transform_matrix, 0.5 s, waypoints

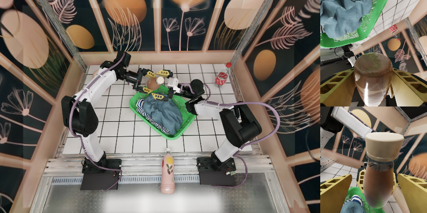R 323 10 306, 17 97 20, 86 -24 45, 92. L 357 29 263, -9 -91 -40, 87 -26 41, 62. Camera -111 -2 849, 50 -1 -87, -2 -100 0
right matrix: -0.480 0.861 0.169 0.323 -0.097 -0.243 0.965 0.010 0.872 0.447 0.200 0.306; gripper: 0.092
left matrix: 0.483 0.872 -0.085 0.357 0.317 -0.265 -0.911 0.029 -0.817 0.412 -0.404 0.263; gripper: 0.062

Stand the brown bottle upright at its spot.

right matrix: -0.449 0.870 0.203 0.334 -0.075 -0.263 0.962 0.013 0.890 0.416 0.183 0.299; gripper: 0.093
left matrix: 0.483 0.872 -0.086 0.357 0.316 -0.265 -0.911 0.029 -0.817 0.413 -0.403 0.263; gripper: 0.021
